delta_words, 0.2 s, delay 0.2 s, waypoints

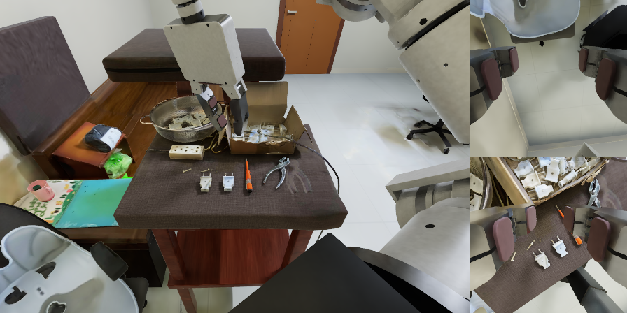R -10 348 540, 25 96 12, 81 -14 -57, 53. L -616 502 56, 4 100 -4, 99 -5 -10, 102. Base. Head -35 40. Camera 475, 0 65 76, 100 0 0

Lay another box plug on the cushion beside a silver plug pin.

R right 39 up 5 away 67 tipaway 6 cw 15 tipright 7 open 1 L right 0 tipaway 0 B500500501 E501500
